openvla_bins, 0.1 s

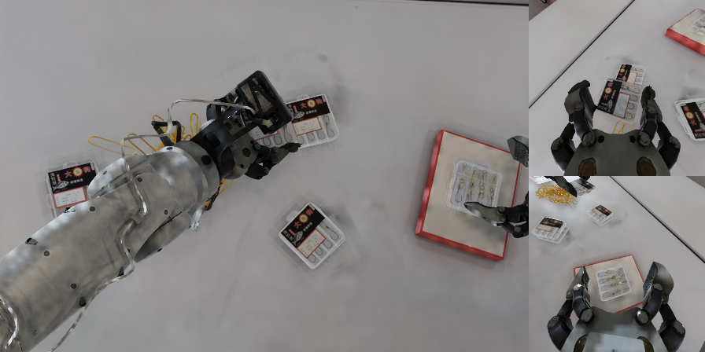R 302 -5 878, -76 -47 45, 58 -80 14, 101. L 10 -78 869, 60 -46 65, 59 81 3, 83. Camera 883, 14 -26 -95

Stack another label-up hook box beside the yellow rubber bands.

128 128 128 128 128 128 216 118 131 125 128 128 128 128
